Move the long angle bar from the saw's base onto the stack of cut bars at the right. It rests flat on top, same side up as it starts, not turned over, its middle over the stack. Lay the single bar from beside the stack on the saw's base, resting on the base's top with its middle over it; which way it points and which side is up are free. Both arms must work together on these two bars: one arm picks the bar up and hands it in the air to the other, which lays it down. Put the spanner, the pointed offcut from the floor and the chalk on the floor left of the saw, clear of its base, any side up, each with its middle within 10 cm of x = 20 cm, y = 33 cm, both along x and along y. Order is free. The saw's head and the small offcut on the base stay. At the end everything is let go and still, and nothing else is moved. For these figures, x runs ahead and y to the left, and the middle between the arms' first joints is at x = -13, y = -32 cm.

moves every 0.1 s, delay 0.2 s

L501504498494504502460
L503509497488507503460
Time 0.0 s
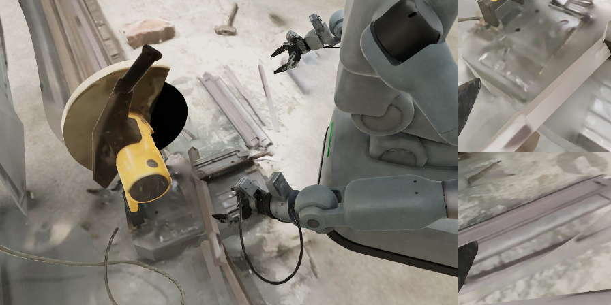C550 R543724546420559499498498600102e679629538 L495720386428556541551503586102e628637334

L505515496483511504460
L507519496480513504475
L507522494478513505487
L508524495478514505494
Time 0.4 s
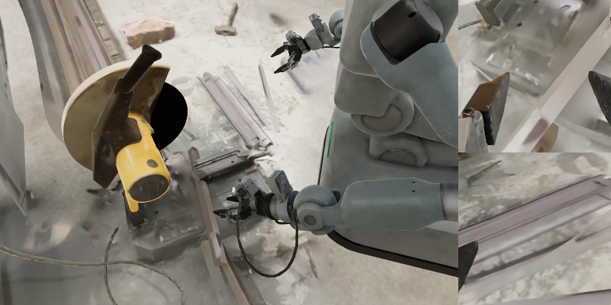C550 R543724546420559499498498600102e679629538 L496724384430561537562526574054e625635331

L509526495478514504500
L507527495478514505500
L508528496479514505500
L508530495479513504500
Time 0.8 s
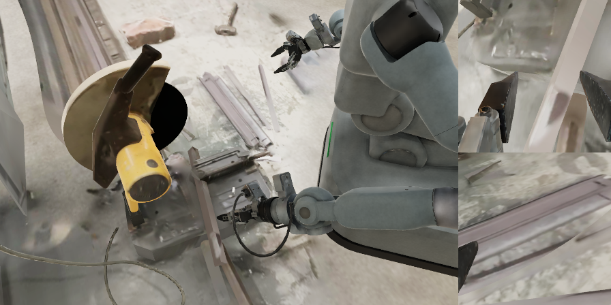C550 R543724546420559499498498600102e679629538 L498734381431566530571552548049e618634326

L507527496482511503500
L506523497485509503500
L504513498492505502500
L503506500
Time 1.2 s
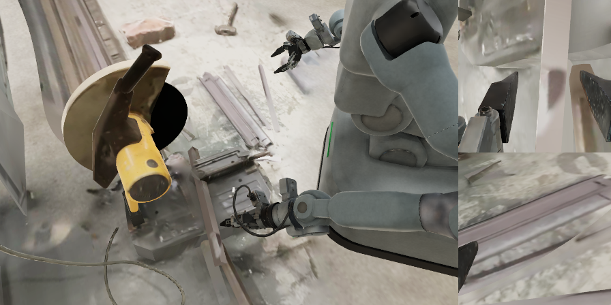C550 R543724546420559499498498600102e679629538 L500744379431568523572566520049e613635324

hold
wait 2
L494506502
L487513504
L481519506
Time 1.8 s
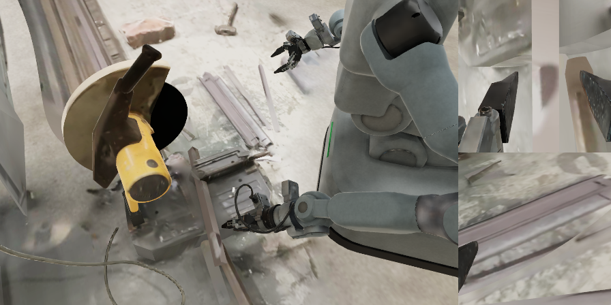C550 R543724546420559499498498600102e679629538 L500746379431569523572567518049e611637325

L479523507
L482519506
L486515504
L493509503500500499460
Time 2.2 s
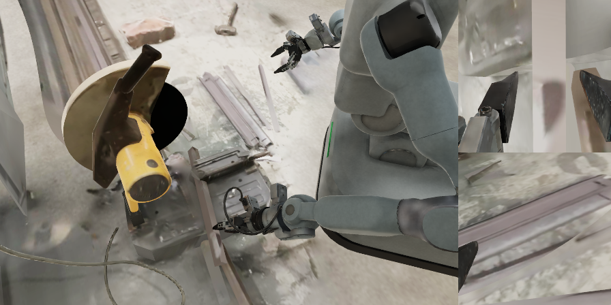C550 R543724546420559499498498600102e679629538 L492753382431568523572567518049e606644327

L498505501500500499460
L501501500500500500462
L500499500500500500472
L502498497500499500472
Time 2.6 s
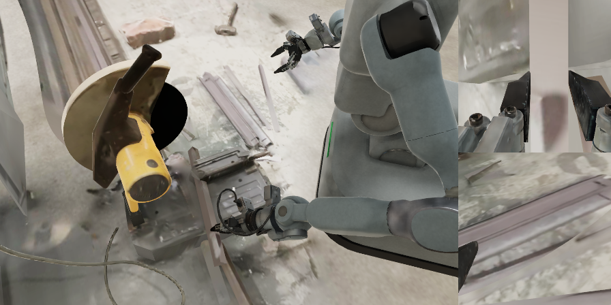C550 R543724546420559499498498600102e679629538 L491755383431569523573567517029e604647329

L505496493500499500472
L507495488
L508495485500498500490
L507495483
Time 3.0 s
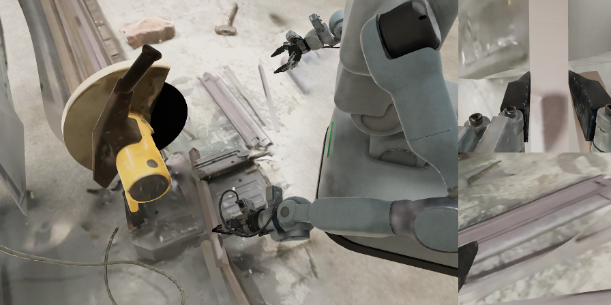C550 R543724546420559499498498600102e679629538 L493755380432569523573566518029e606646328

L507495484500498501490
L506495483499497502490
L506495484500497502490
L506496484
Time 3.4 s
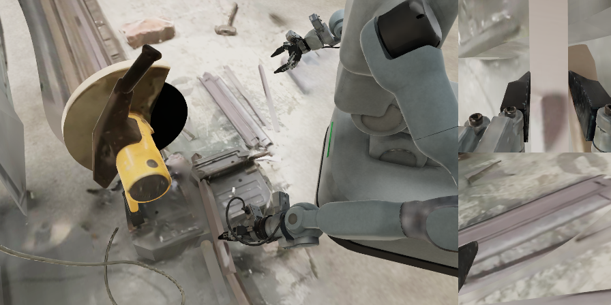C550 R543724546420559499498498600102e679629538 L498755374431570520573566520029e609642326

L506497483500498501490
L506497482
L506498483500498501490
L506500483
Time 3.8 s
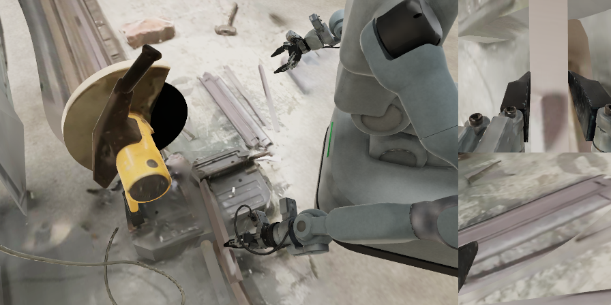C550 R543724546420559499498498600102e679629538 L502755368431570519572566522029e612639326

L506501484500498501490
L503502489
L501502493
L500501495499498500524
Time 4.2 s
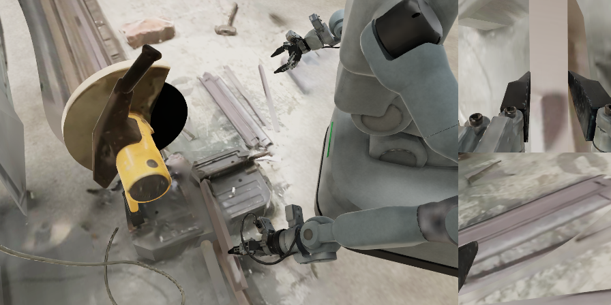C550 R543724546420559499498498600102e679629538 L504755364430569519571566523029e613637325

L501500495499498500524
L498500504499499500522
L495500515500500500507
L491500526
